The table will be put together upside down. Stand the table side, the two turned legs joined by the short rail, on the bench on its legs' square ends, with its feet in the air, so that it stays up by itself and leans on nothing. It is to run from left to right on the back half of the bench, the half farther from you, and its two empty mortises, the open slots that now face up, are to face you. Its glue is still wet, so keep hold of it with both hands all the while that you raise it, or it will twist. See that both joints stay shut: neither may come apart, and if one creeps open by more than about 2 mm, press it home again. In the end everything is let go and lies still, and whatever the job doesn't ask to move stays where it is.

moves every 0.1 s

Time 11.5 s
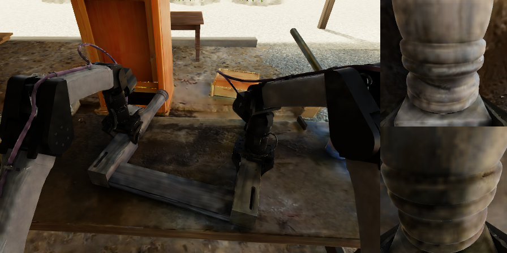C539 R543633362496599489596501473058 L447631394502600505597500474058

R502464527509480499490 L488462453492480502490
R501453532516482498490 L490449463500481500490
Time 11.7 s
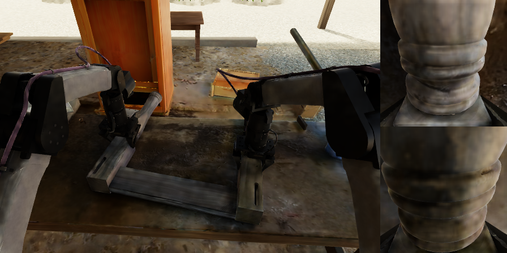C539 R544633365498599490598500480058 L446631388500600500598500481057

R502441539522485498490 L494437482509484499490
R502431548528488498490 L497424502519487498490
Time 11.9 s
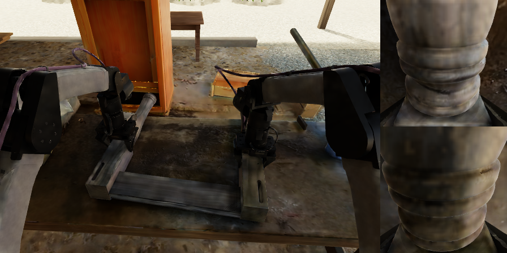C539 R544631366499600492599500485058 L445629384500600499599500487058

R501434545527491499490 L498427511520490498490
R502439539524493499490 L499434511518492497490
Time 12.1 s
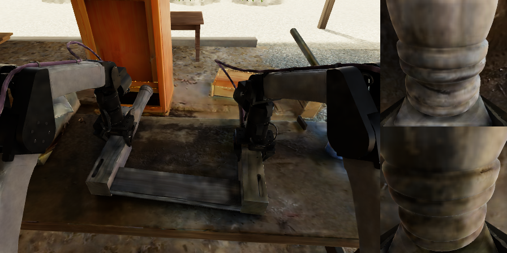C539 R544628371498600498599502488058 L445625386499600506599501489058

R504434538525494498490 L501434515519494497490
R506429540528495497490 L502431519521494496490
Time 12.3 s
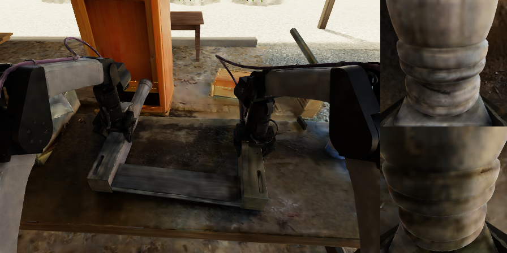C539 R545627373499600502599502488058 L445623388500600509599501489058

R505432537526495497490 L502434517520494497490
R504434534525495497490 L501435513518495497490
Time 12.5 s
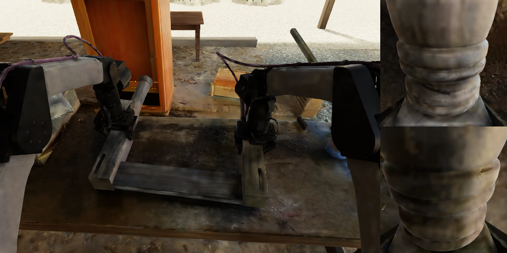C539 R545625374499600505599501488058 L445621389500599512599501489058

R504431538527495497490 L501432517520495497490
R503435535525495498490 L499435514518495497490
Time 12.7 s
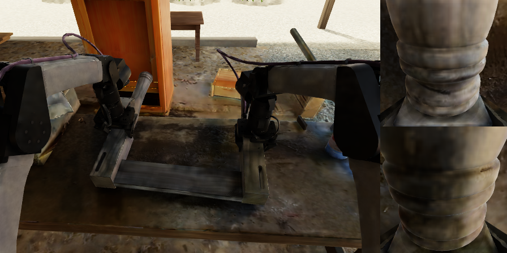C539 R546624375500600508599501488058 L446620390501599514599501490058

R504430540529495497490 L500430519522495497490
R504432538527495497490 L499431517521495497490
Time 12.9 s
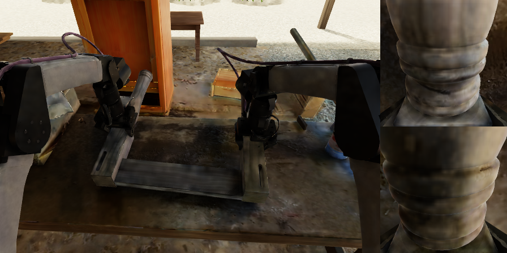C539 R546623376500600510599501488058 L446620391501599515599501490058

R503433536526495498490 L499433515520495497490
R504435534525495498490 L499434515520495497490
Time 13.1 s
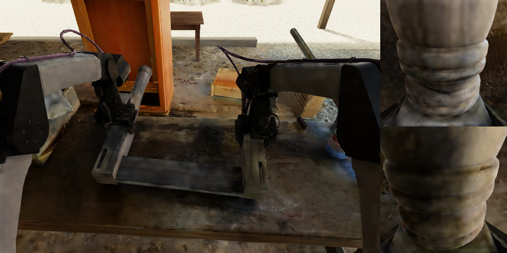C539 R546621378501599514599501489058 L446618392501598519599501490058

R504436534525495497490 L499437514519495497490
R504436533525495497490 L499438514519495497490
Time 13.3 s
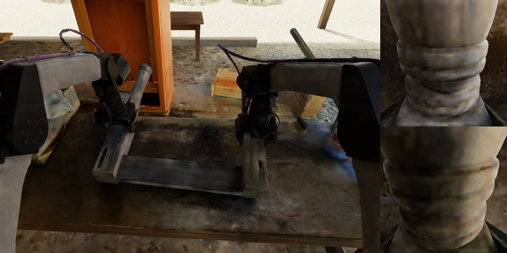C539 R546621379501599515599501489058 L446618393502598521600501490058

R504437531524495497490 L498438513518495497490
R504437530523495498490 L498438512517495498490
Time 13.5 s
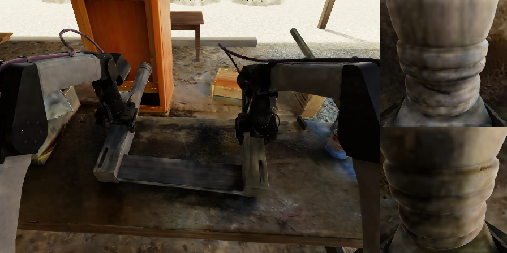C539 R546621380501599517599501489058 L446617394502598522600500490058

R503438528522495498490 L498439510517496498490
R503439527522495498490 L497439510516496498490
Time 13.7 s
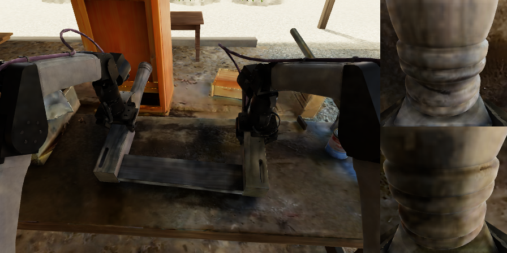C539 R547621380501599517599501489058 L447617394502598522600500490058

R502439527522495498490 L497439510516496498490
R502439527522496498490 L496439510516496498490
R502439527522496498490 L496439510516496498490
R502439527522496498490 L496439510516496498490
R502439527522495498490 L497439510516496498490
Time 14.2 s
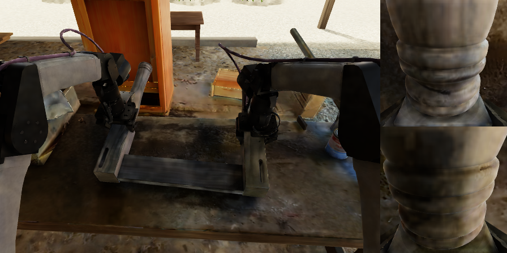C539 R547621380501599517599501489058 L447617394502598522600500490058

R502439527522495498490 L497439510516496498490
R502442526521496498490 L497441510516496498490
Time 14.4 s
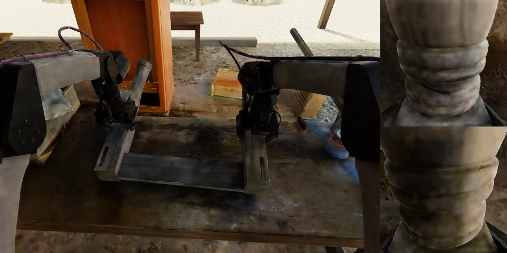C539 R547618381502598520599500490058 L447615394502597524600500491058

R501447524519496498490 L496445509515496498490
R501451523517497499490 L496449509514497499490
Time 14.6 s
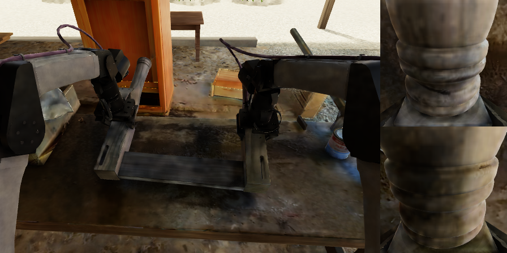C539 R547617381502598521599500490058 L447615394502597524600500491058

R501452522517497499490 L497451508513497499490
R501452522517497499490 L497450508513497499490
R501452522517497499490 L497451508513497499490
R501452522517497499490 L497451508513497499490
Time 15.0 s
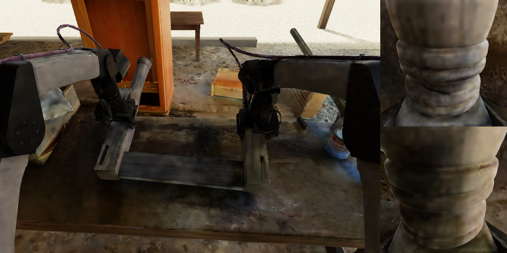C539 R547617381502598521600500490058 L447615394502597524600500491058

R501452522517497499490 L497450508513497499490
R500454521516497499490 L496451508513497499490
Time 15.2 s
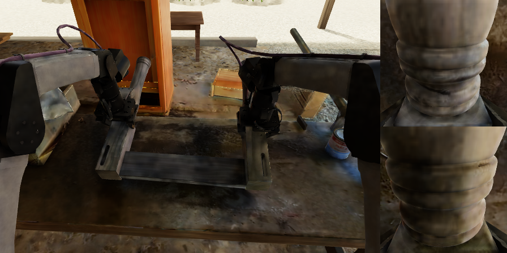C539 R548615383504597524600498491058 L448614394504597525600498492058

R499459518514497500490 L495451508513497500490
R496469514511498502490 L492454507512498501490
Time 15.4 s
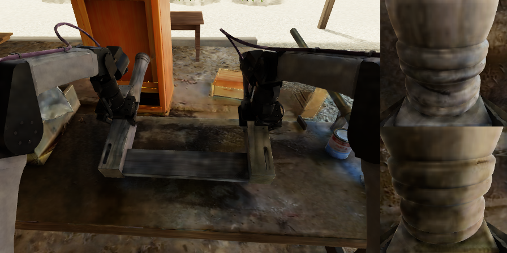C539 R549611385506596529600496492058 L448612395506596527600496493057

R494478509508499504490 L491458505511498503490
R493482508506499504490 L491461504510499503490
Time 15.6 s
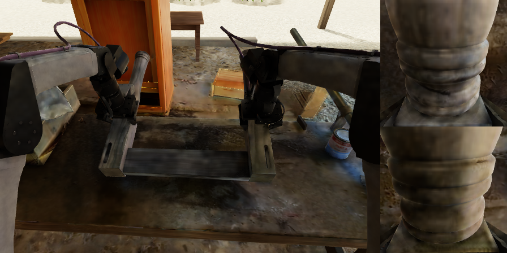C539 R549610385506595530600496493058 L449612395506596528600496493058

R493483508506499504490 L491461504510499504490
R493483508506499504490 L491461504510499504490
R493483508506499504490 L491461504510499504490
R493483507506499504490 L490461504510499504490
R493484507506499504490 L490461504510499504490
R493484507506499504490 L490461504510499504490
R493484507506499504490 L490461504510499504490
R493484507506499504490 L490461504510499504490
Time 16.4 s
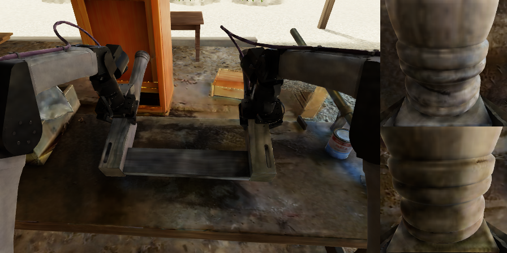C539 R549609385506595530600496493058 L449611395506596528600496493058

R493485507506499504490 L491463504509499504490
R494488507505499504490 L492468504508499503490
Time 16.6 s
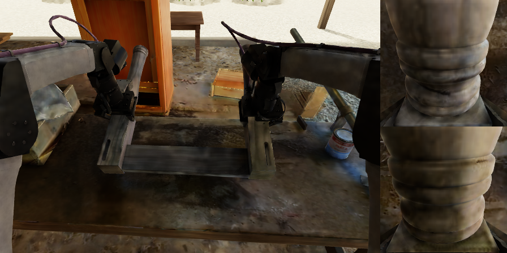C539 R548606386505594534600498493058 L448607395505595531600497494058

R495495505503500503490 L494477504506500503490
R497500504 L496486504504500502490
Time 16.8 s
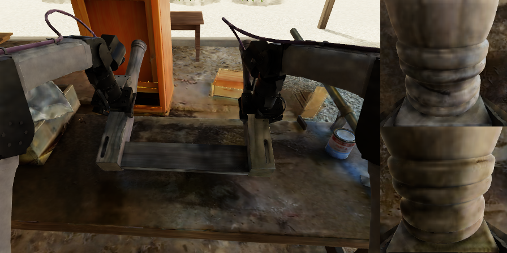C539 R548605386504593535600498494058 L447605395504594533600498494058

R497503502 L497490503503501502490
R497503502 L497490503503501502490
R497503502 L497490503503501502490
R497503502 L497490503503501502490
R497503502 L497490503503501502490
R497500505503500502490 L497486506507500501490
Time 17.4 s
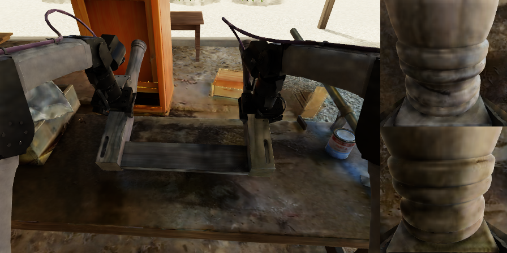C539 R548605386504593535600498494058 L447604395504594533600498494058

R497496508507500502490 L498482508510500501490
R498490522512501502490 L499477522516500500490
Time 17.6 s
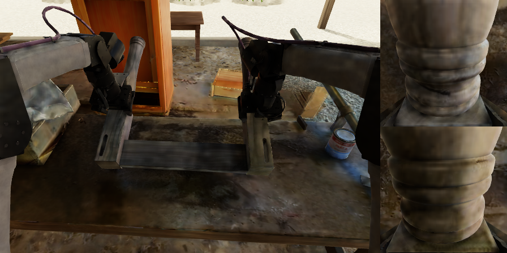C539 R547604387503593537600499494058 L447603395503594535600499495058

R500487533517501501490 L501476535520500499490
R501490534516502501490 L503481538519501498490
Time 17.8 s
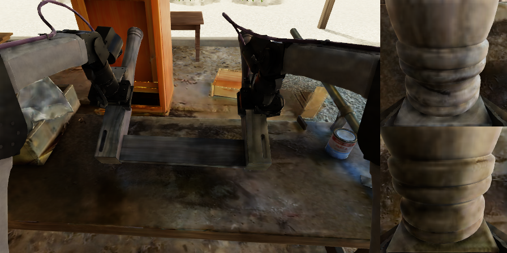C539 R547602390502590543600500495058 L446599397502591541600500496058

R502490542517502500490 L505481545521501497490
R501490548519501501490 L505479550522501497490
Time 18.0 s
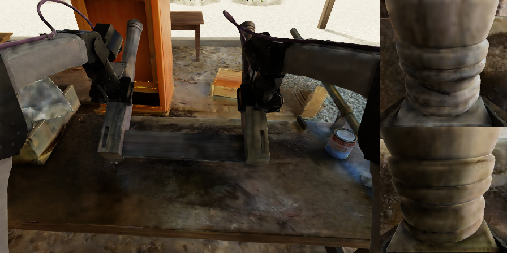C539 R547600394502587549600500495058 L446597401502588547600500496058

R501491549518501501490 L505479551522501497490
R499490556520501501490 L504477557524500497490
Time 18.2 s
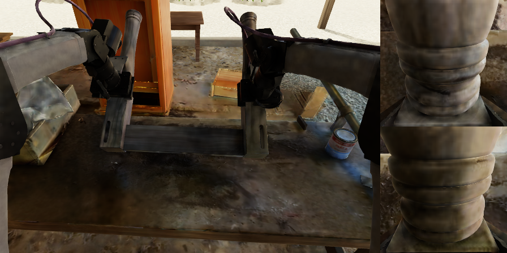C539 R547596399502583556600501495058 L447593406502584554600500496058

R499492562521500501490 L505479562525500496490
R499497560519500501490 L505484560523501496490
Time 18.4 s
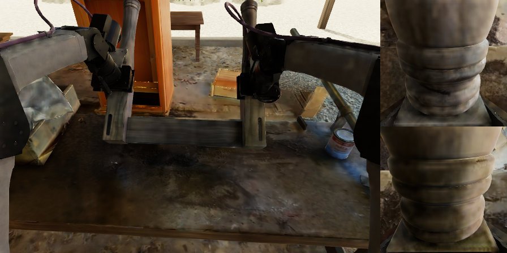C539 R547593406502578563600501496058 L447590411502579561600501496058

R499501562520500502490 L506486562523501496490
R499501563521500502490 L506485564524501496490
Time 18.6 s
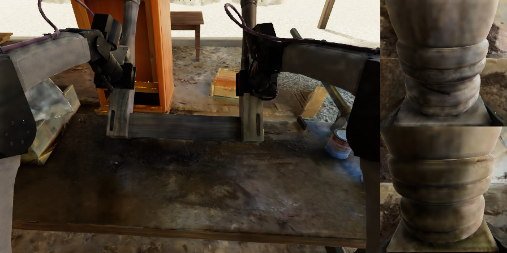C539 R547594412502574567600501496058 L447590417502576565600501497058

R498499561521500502490 L506483561524501496490
R498498564523500502490 L505482562527500495490
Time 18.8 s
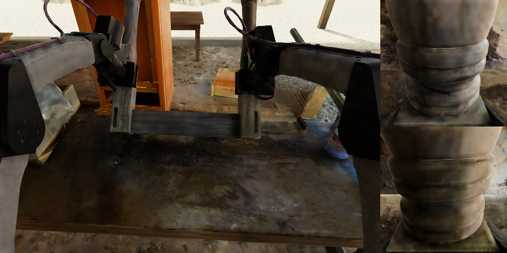C539 R548595418501571571600501497058 L447590422501572569600501497058

R498497566526499502490 L505480563529500495490
R498497559526500502490 L505480557530500495490
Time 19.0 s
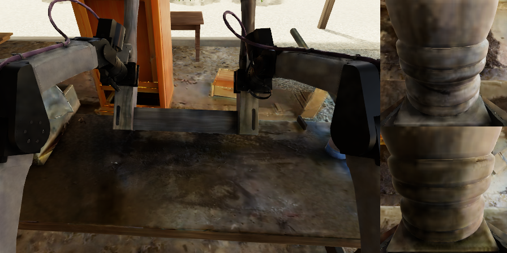C539 R548596422501567574600502497058 L447591426501569572600501497058

R498497550526500502490 L506480550530501495490
R498495535525500502490 L505480535529501494490
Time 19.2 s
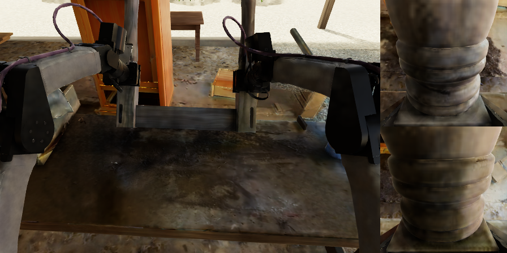C539 R548597428501561579600501497058 L448592432501563578600501498058

R499496523525501502490 L505481525529501494490
R498499509524500502490 L504482510527501495490
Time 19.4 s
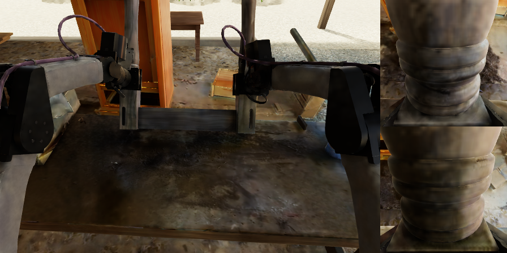C539 R549601429502557582600500497058 L448598432502559581600500498058

R498491498524500503490 L502473499527501495490
R498478486527500502490 L502459489531501496490
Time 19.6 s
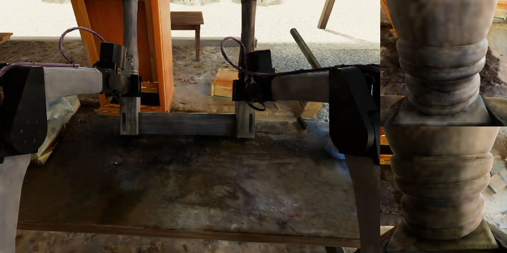C539 R548602427502551586600500498058 L447599429502555584600500498058

R499482477527501501490 L503465480531502496490
R500484481523501501490 L504468485528502496490
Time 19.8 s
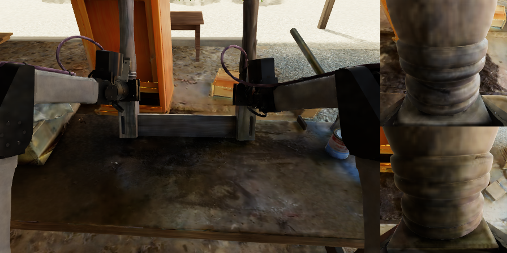C539 R548601422502543590600500498058 L447598424502548588600499498058

R501491480522501500490 L504476483527503497490
R502497477522501500490 L505483481526503497490
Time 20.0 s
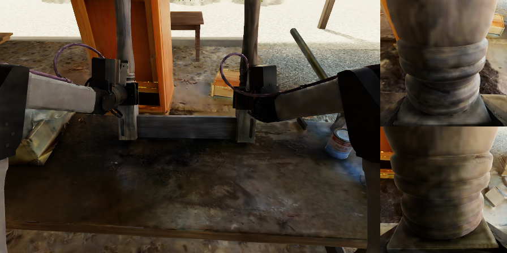C539 R548600419502536593600499498058 L447597420502541591600499498058

R503500475521502500490 L505488478525503497490
R504505476518502499490 L505494479522504498490
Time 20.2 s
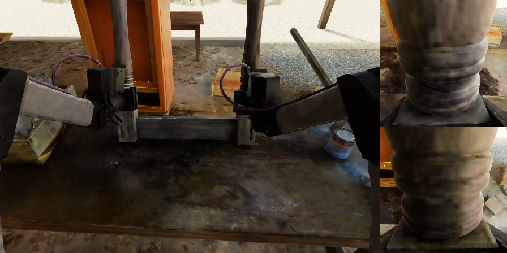C539 R547599414502527596600499498058 L447597416502532595600499498058

R504509479515502499490 L505499482518504498490
R505512480512502498490 L505503483516504499490
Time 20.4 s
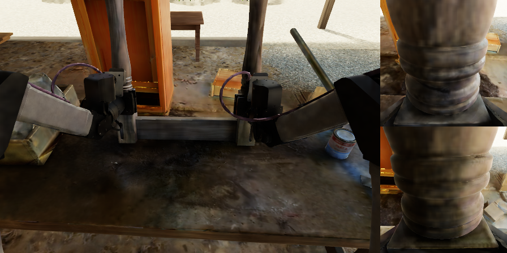C539 R547598412502521598600499498058 L447596413502526597600499498058

R505515482510502498490 L506506485513504499490
R505517484508502498490 L506508486511504499490
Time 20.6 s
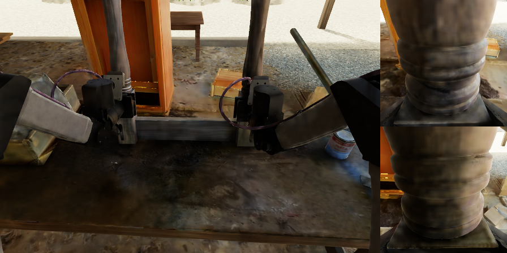C539 R547598410503516599600499497058 L446596411502521598600499498058

R506518485506501498490 L506510488509504499490
R506518488504501498490 L505511490507504499490
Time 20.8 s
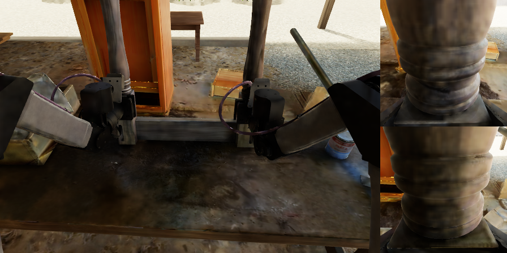C539 R547598408503513599600499497058 L446596410503518598600499498058

R506519489505501498490 L504511489507503499490
R505519488505501498490 L504511488508503499490
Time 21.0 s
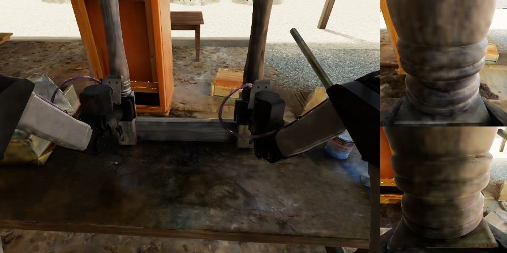C539 R547598407503511599600499497058 L446596409503516599600499497058

R505520487507501498490 L504512487509503499490
R505520488507501498490 L503512488509503500490
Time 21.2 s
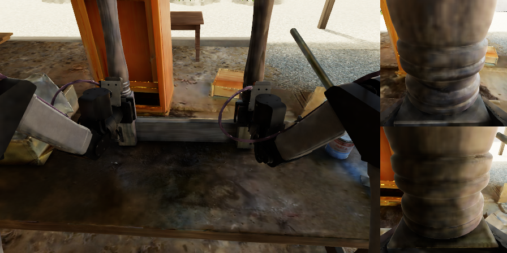C539 R547598405503508600600499497058 L446596407503513599600498497058

R505520491505501498490 L503511491508503500490
R506520494504501498490 L504511494506503500490
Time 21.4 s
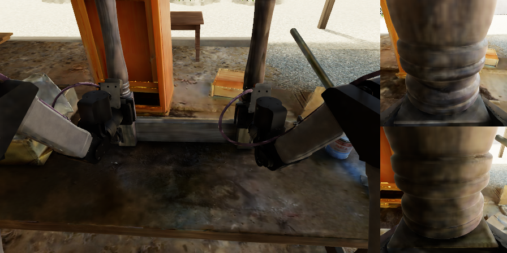C539 R547598405503507600600499497058 L446597406503512599600499498058

R506520495502501498490 L505511496505503500490
R506520495502501498490 L505511496505504500490
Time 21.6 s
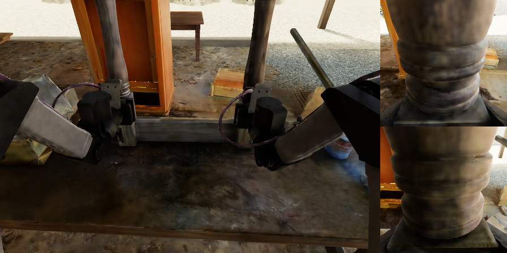C539 R547598405503506600600499497058 L446597406503512599600499498058

R506520495 L505511496505504500490
R506520495 L505511496505504500490
R506520495 L506511496505504500490
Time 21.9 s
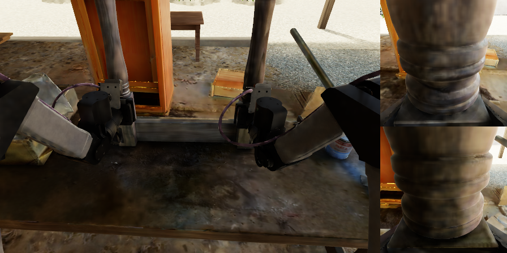C539 R547598405503506600600499497058 L446597406503511599600499498058

R505520495 L505511496505504500490
R504519496 L506511497505504499490
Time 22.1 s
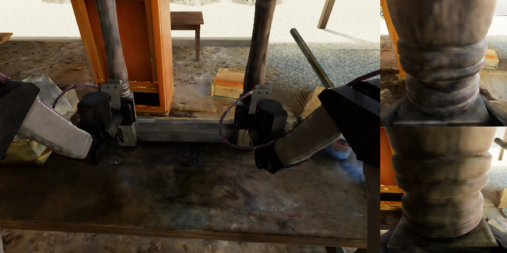C539 R547598404503504600600499497058 L446597406503511599600499498058

R503518496 L506511497504504499490
R503519497 L506511497504504500490
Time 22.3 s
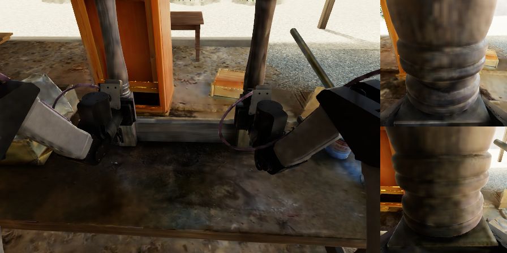C539 R547598404503503600600499497058 L446597406503511599600499498058

R503519497 L506512497504504500490
R503519497 L506511497504504499490
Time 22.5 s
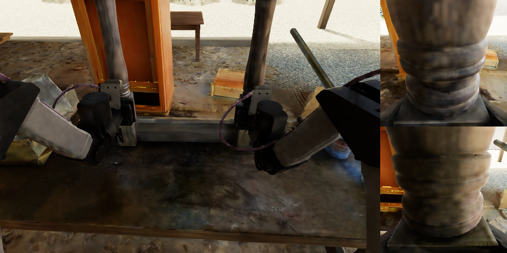C539 R547598404503503600600499497058 L446597406503511599600499498058

R503518497 L506511498504504499490
R503518497 L506511498504504499490
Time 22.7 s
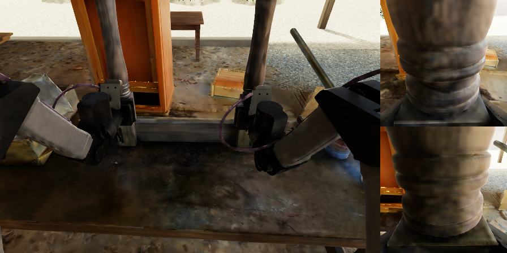C539 R547598404503502600600499497058 L446597406503511599600499498058

R503518497497501498490 L506511498504504499490
R503518497497500498490 L506511497504504499490
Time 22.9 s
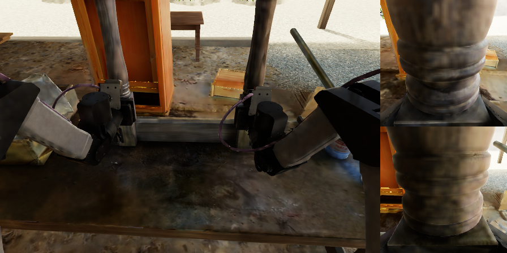C539 R547598404503501600600499497058 L446597406503511599600499498058

R503518497497500498490 L506511498504504499490
R503518498497500498490 L506511498504504499490
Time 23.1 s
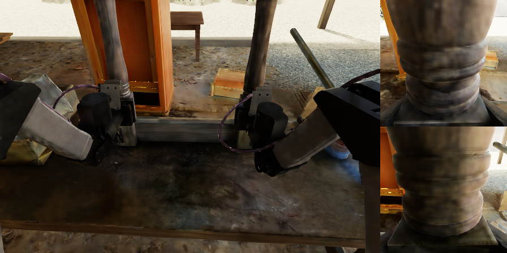C539 R547598404503501600600499497058 L446597406503510599600499497058

R503518498496500498490 L505511498503504499490
R503518498496500498490 L505511498503503499490
